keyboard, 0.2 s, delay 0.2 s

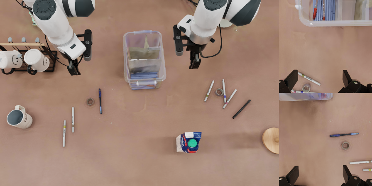R -284 833 443, 0 100 -1, 5 -1 -100, 88. L 212 835 471, -1 100 0, -6 0 100, 88. Camera 1059, -2 94 35, 100 2 0

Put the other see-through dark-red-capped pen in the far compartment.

-
